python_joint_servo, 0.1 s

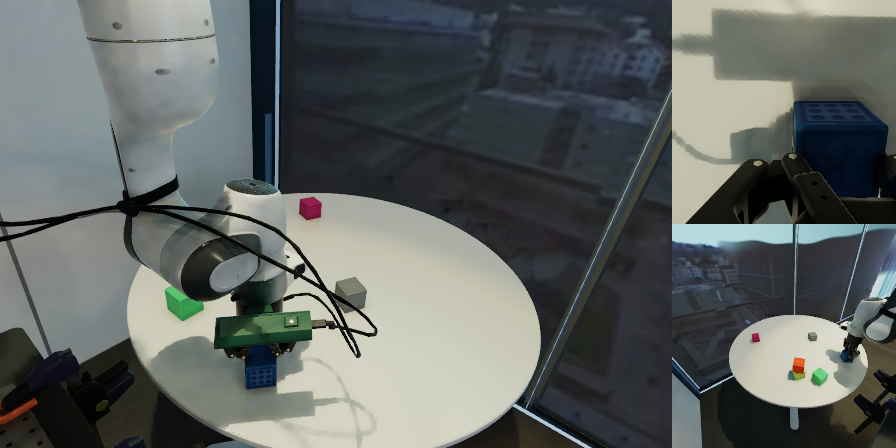R joints -15 32 2 -142 -13 177 -50, 439 -82 29, 0 0 -100, -78 63 0, 44. Camera 123 -460 578, 70 54 -47, 64 -77 8
arm.servo_j([-0.258, 0.560, 0.036, -2.486, -0.228, 3.081, -0.867])
arm.gripper.move(0.044)

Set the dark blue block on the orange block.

arm.servo_j([-0.278, 0.486, 0.062, -2.517, -0.220, 3.036, -0.872])
arm.gripper.move(0.004)
